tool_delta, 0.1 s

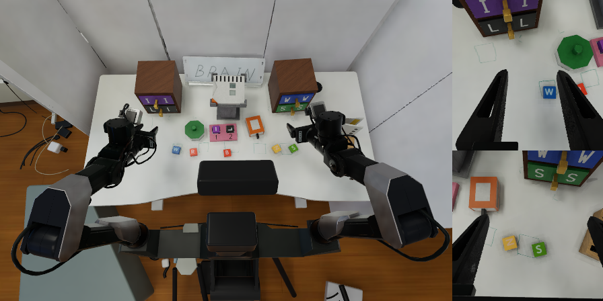R 257 764 351, -17 65 74, 98 1 21, 96. L -264 760 332, 15 64 75, 98 0 -20, 50. Camera 983, 0 95 32, 100 0 0

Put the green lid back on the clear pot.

R498505492500501499499 L500500500500500500501
